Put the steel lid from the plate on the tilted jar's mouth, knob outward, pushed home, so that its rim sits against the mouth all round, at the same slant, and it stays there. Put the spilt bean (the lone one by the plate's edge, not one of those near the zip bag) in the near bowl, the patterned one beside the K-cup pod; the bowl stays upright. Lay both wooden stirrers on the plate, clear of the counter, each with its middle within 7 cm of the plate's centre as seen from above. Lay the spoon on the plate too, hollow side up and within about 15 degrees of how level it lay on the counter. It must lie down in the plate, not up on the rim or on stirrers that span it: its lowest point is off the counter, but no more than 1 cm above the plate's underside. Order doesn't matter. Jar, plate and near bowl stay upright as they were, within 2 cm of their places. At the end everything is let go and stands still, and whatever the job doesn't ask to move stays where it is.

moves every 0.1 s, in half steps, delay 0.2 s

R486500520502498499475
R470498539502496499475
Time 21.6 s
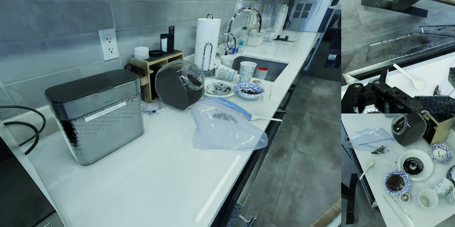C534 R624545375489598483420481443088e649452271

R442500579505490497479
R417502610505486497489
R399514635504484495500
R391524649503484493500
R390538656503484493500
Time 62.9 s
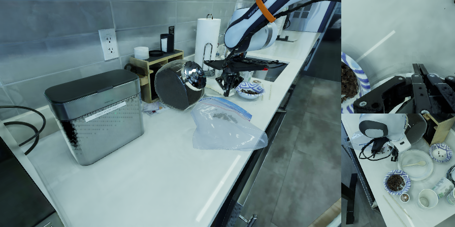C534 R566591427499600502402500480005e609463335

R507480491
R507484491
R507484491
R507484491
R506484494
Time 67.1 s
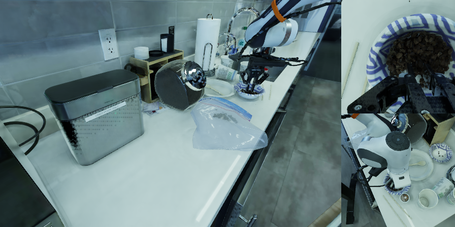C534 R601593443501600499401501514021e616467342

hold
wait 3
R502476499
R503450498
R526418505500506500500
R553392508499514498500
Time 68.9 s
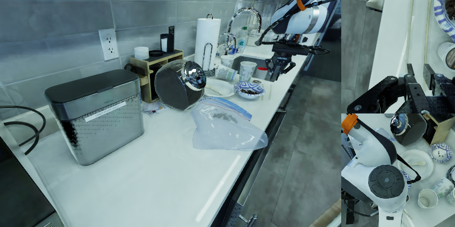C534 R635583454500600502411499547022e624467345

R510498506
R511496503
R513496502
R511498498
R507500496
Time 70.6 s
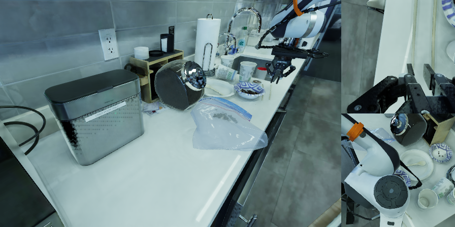C534 R637589454500600498413500550022e624470348

R498542504
R496532505
R496522505504498500500
R496518505505498501500
R494516506505498501500
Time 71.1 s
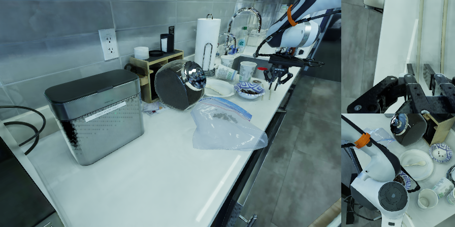C534 R637597454500600497414502550022e623474352

R494514506505498501500
R494516506505496501500
R495516508507496500500
R495516508507496500500
R496518505505496501500
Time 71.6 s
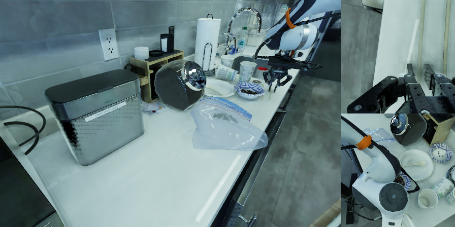C534 R637600454501600497414502550022e623475353

R498522504505498501490
R497522502505498501490
R497526502505496501487
R500526500504496500494
R500526500504496500490
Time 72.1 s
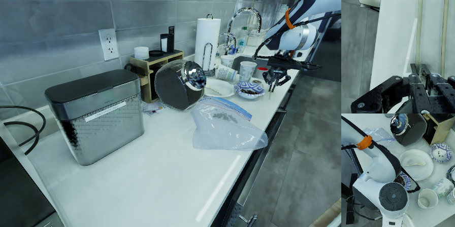C534 R637600455500600498414501550010e623475353

R503524498503498501494
R503524498
R503524498
R503500498
R503476498
R503440498
R502404496
R502396492
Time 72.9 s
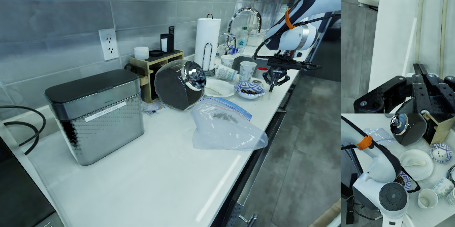C534 R636599455500600499414500551004e623474352

R504402488
R504434484
R504468484500496496496
R504492484499498494496
R504504484499498494496
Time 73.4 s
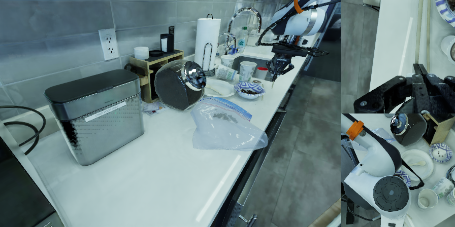C534 R636585457497600500414498550004e625470348

R500500500500500500496
R500500500
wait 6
R488476500
R478452502
R456410501
R437374496
R405360494
R381364492500498496496
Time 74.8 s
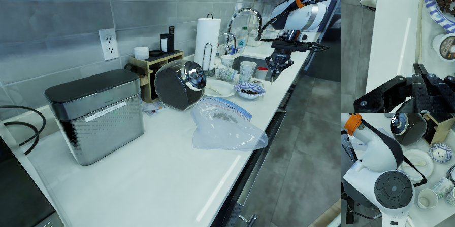C534 R634581458496600500413497550004e625469347

R357402490499498494496
R342440492500498493496
R336474495499500491496
R337494500499500491496
R338506506499500491496
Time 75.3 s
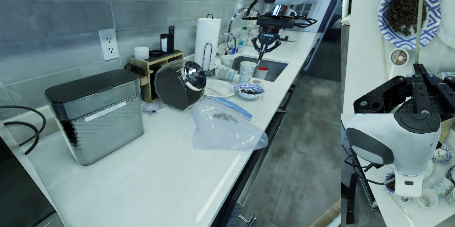C534 R610558458495600501413495549004e621464341

R339514512499500491496
R346542515499500491496
R352566518501500490496
R379604519501500490496
R400630520501500490496
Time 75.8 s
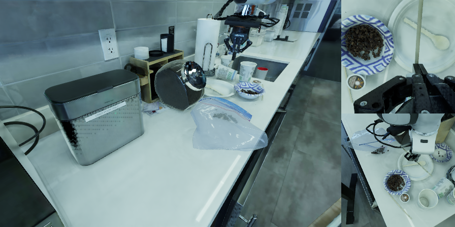C534 R574559457496600499412496547004e610470343

R430634523505500492496
R448628526506502494496
R469598523507502496496
R482572520505502497496
R487550517506502499496
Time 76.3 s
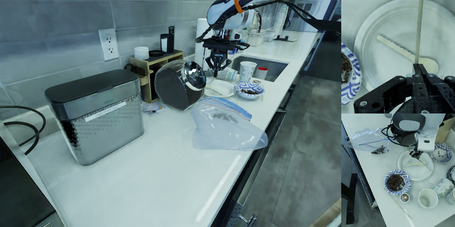C534 R558582457499600497412501547004e601482351

R488538514507502500496
R488530512507502500496
R489528509
R488518507
R490512506
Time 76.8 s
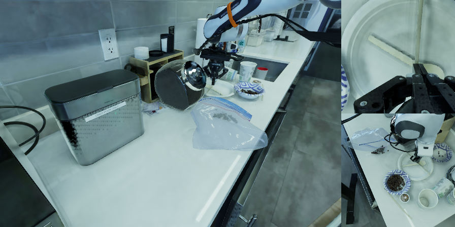C534 R557592458500600498412501547004e599487353

R490504506505500501514
R490502506505500501513
R489500504504500502512
R489502504
R490502503
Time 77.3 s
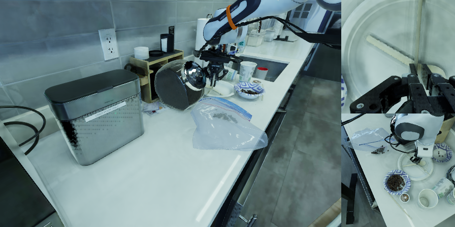C534 R557594459501600498412501547014e598488354

R494502501
R497502499
hold
hold
hold
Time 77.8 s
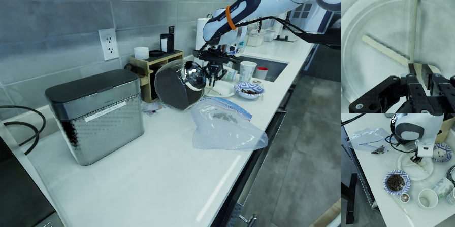C534 R556594460499600500412500547017e598488354

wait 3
R503476498
R504452500
R531414500501500497507
R557380501502500496507
R606382498503500493500
R643400494505496492500
R673436490504494491500
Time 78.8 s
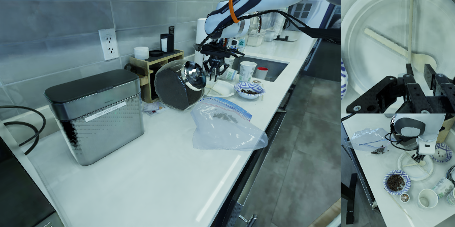C534 R557587461499600502412498548024e599485352

R687466489504492491500
R688484491507490491500
R683492491508490490500
R679496491508490490500
R674498492509490492500
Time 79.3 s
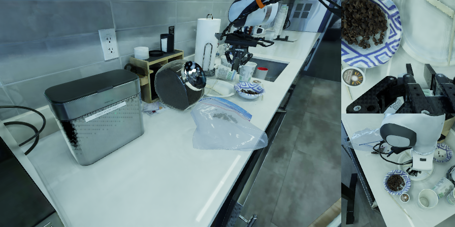C534 R585575465502600507413498549024e608474348

R664512493509488492500
R655526494508488493500
R624536493505488492500
R598542493505490492500
R562534495504490495500
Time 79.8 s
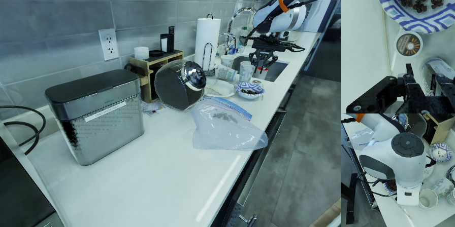C534 R620579466506599513412499548024e618469346

R540528497502490496500
R522516501501492497500
R511506503501492497500
R507500503499492498500
R505500504499492498500
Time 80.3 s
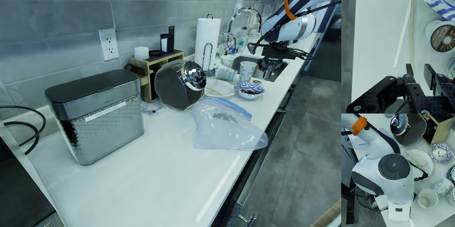C534 R631585465508599515412500547024e620470347

R505500504499492498500
R507500503499492498500
R507498503500494500500
R505498504
R502500503
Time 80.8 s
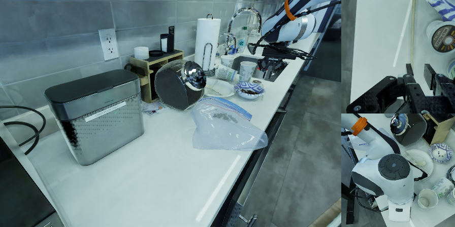C534 R631585465508598515411500546024e620470347

hold
R495498503
R496498505
R498498504
hold
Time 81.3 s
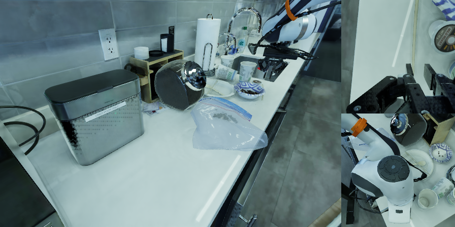C534 R631585465507599515410500544024e621470348

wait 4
R501514502
R503530505
R503548510499498498500
R504560514
R502558515
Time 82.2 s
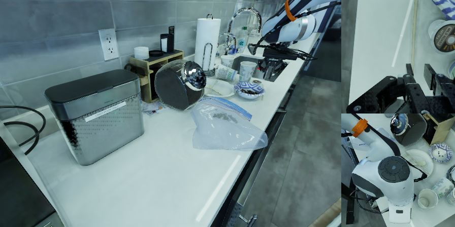C534 R632586466507599515410500544024e621471349

R502552515
R501540513
R500528512
R499520510
R499514510
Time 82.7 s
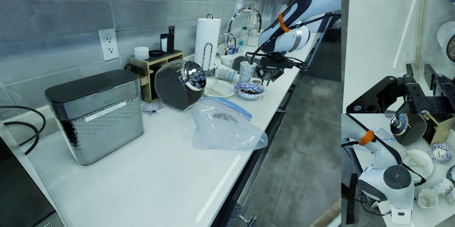C534 R632596467509599515410501543024e620476353

R498512508
R498512508
R499512505
R499514505
R499514505501498502494
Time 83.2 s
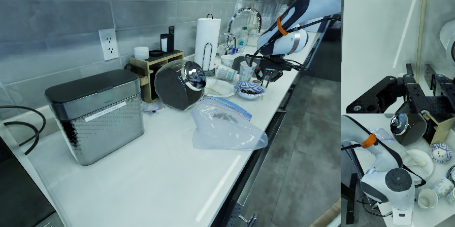C534 R633599468509599515410501543024e620477355

R499512505501498502494
R498514504501498502490
R499514503501498502494
R501514502501500502490
R502514499501500502494
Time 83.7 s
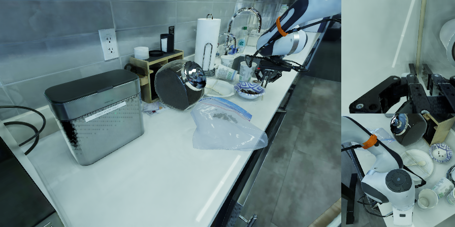C534 R632599469508598516410501543014e620478355

R502514499501500502490
R501514497498500501494
R501514497
R501514497
R503498489
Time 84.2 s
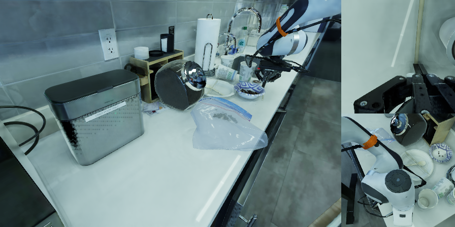C534 R632600469508598516410500543003e620478355

R507484480
R510474473
R512466465
R509432460
R502402457
R499392456
R497398453
R497428453
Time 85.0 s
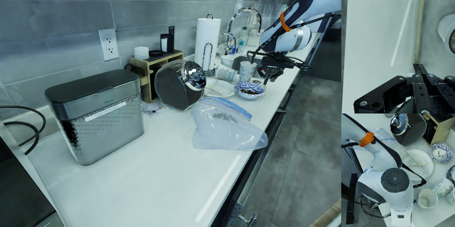C534 R633593469507598518410499543003e621475352

R500462458495498496496
R504488463495500496496
R506502466495500496496
R500500500500500500496
R500500500
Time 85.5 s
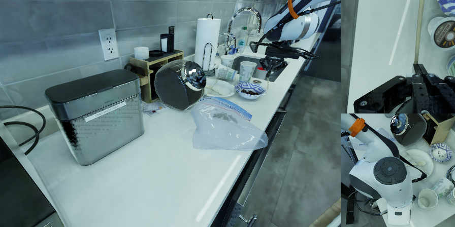C534 R632584466506598518410498542003e622469347

hold
hold
hold
hold
hold
hold
